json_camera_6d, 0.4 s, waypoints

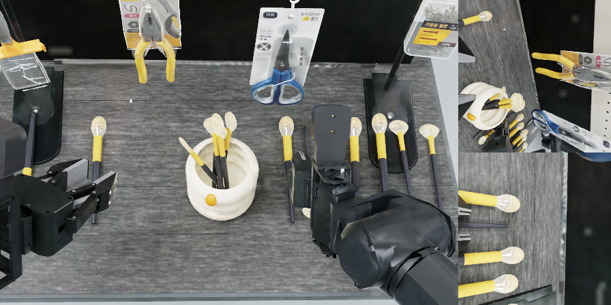R 128 16 964, -3 -30 95, 100 0 3, 21. L -163 31 729, 47 -36 81, 87 34 -35, 36. Camera 875, 3 -47 -88
{"right": {"position": [0.128, 0.016, 0.964], "rotation": [0.008, -0.955, -0.296, 1.000, 0.000, 0.028], "gripper": 0.021}, "left": {"position": [-0.163, 0.031, 0.729], "rotation": [0.150, -0.868, -0.473, 0.872, 0.342, -0.351], "gripper": 0.036}}

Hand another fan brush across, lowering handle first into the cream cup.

{"right": {"position": [0.127, 0.014, 0.967], "rotation": [0.013, -0.956, -0.292, 1.000, 0.004, 0.030], "gripper": 0.020}, "left": {"position": [-0.163, 0.032, 0.729], "rotation": [0.150, -0.868, -0.473, 0.872, 0.342, -0.351], "gripper": 0.037}}
